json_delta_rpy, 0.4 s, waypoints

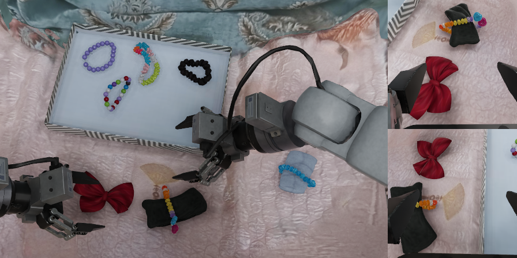R 463 35 92, 9 77 -63, 99 -11 0, 94. L 380 175 84, 5 -73 -68, -99 -11 5, 82. Camera 106 29 1062, 38 -3 -92, -7 -100 0

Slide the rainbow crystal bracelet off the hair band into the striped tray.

{"right": {"position": {"x": -65.6, "y": -37.8, "z": -13.3}, "rotation": {"roll": 4.2, "pitch": -1.7, "yaw": 9.8}, "grip": 0.97}, "left": {"position": {"x": -15.6, "y": -33.0, "z": -15.7}, "rotation": {"roll": -0.1, "pitch": -0.2, "yaw": 5.0}, "grip": 0.78}}
